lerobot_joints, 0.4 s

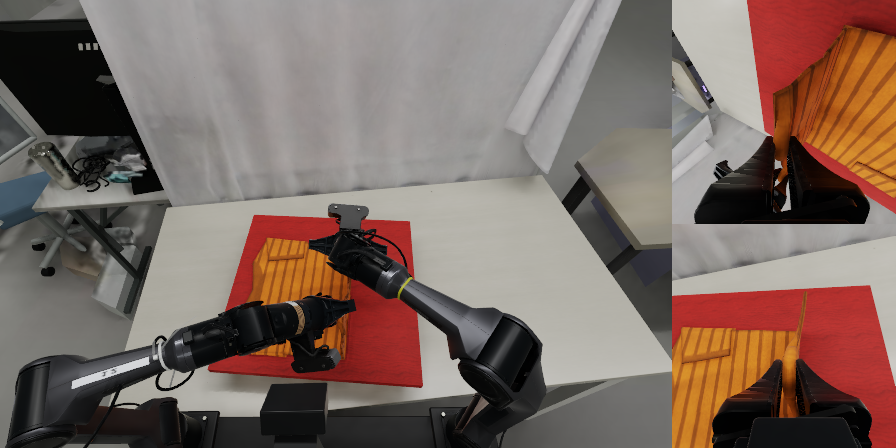R joints 49 95 -83 -33 59 66, 351 -64 252, 63 -1 -77, -8 -99 -6, 11. L joints -68 79 -67 18 42 99, 181 -36 272, 45 -53 -72, 9 82 -56, 12. Camera -100 -50 889, 63 1 -78, -1 -100 -3
{"right_j1.pos": 48.7, "right_j2.pos": 95.3, "right_j3.pos": -82.9, "right_j4.pos": -33.2, "right_j5.pos": 58.9, "right_j6.pos": 65.8, "right_grip.pos": 11, "left_j1.pos": -68.3, "left_j2.pos": 78.8, "left_j3.pos": -66.6, "left_j4.pos": 18.3, "left_j5.pos": 42.3, "left_j6.pos": 99.0, "left_grip.pos": 12}

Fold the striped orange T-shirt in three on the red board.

{"right_j1.pos": 54.0, "right_j2.pos": 102.9, "right_j3.pos": -90.3, "right_j4.pos": -36.7, "right_j5.pos": 61.4, "right_j6.pos": 71.8, "right_grip.pos": 0, "left_j1.pos": -63.7, "left_j2.pos": 72.2, "left_j3.pos": -57.8, "left_j4.pos": 15.5, "left_j5.pos": 44.2, "left_j6.pos": 105.9, "left_grip.pos": 0}
